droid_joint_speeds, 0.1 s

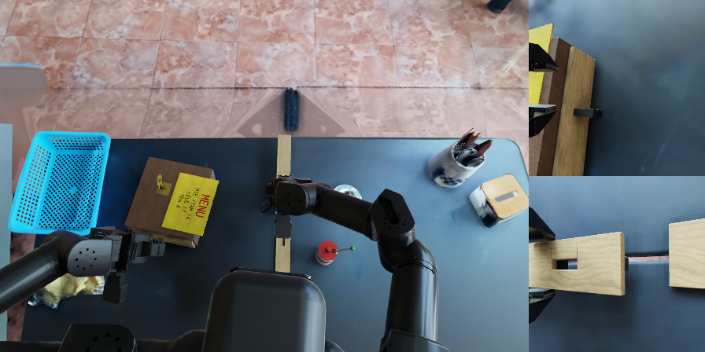R joints -66 -15 107 -68 54 -10 48, 537 -31 43, 48 2 -88, -4 100 0, 43. L joints -66 94 -100 -127 -74 -33 -23, 304 315 133, 33 -25 -91, 18 96 -20, 33. Camera 40 -1 1257, 40 2 -92, 8 -100 1

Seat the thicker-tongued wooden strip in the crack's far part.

[0.00, 0.00, 0.00, 0.00, 0.00, 0.00, 0.00, 1.00, 0.12, -0.13, -0.13, 0.03, -0.19, 0.18, -0.26, 0.68]
